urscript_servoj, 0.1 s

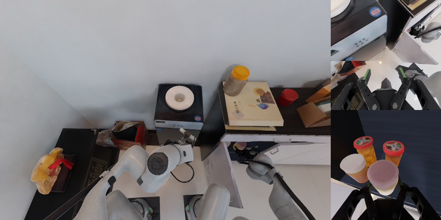R joints 59 -81 -126 -121 11 169 -119, 416 -614 76, 84 18 -51, 22 -97 2, 72. L joints -48 -49 2 -157 7 136 -8, 290 -88 528, 37 -31 -88, -65 -76 0, 86. Camera 75 -20 1305, 51 1 -86, -4 -100 -4
servoj([1.0251, -1.4224, -2.2065, -2.1113, 0.1958, 2.9555, -2.0803]) # right
rq_move(42) # right
servoj([-0.8425, -0.8639, 0.0323, -2.7381, 0.1146, 2.3727, -0.1354]) # left
rq_move(0) # left

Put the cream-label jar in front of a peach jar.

servoj([1.0434, -1.4898, -2.2020, -2.0603, 0.2061, 2.9749, -2.0809]) # right
rq_move(164) # right
